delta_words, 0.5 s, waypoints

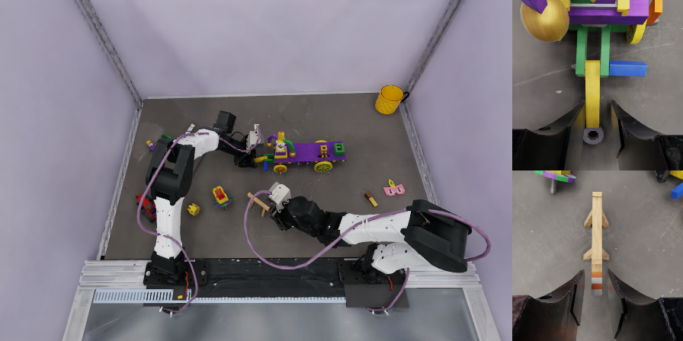R 19 888 344, -68 49 55, 63 -2 78, 26. L -43 935 565, 79 61 0, 3 -4 -100, 27. Camera 954, -4 87 49, 100 4 0

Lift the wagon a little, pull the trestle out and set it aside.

R right 34 near 18 tipnear 2 cw 1 tipright 4 open 1 L left 22 up 24 near 1 tipnear 1 ccw 1 tipleft 1 open 1
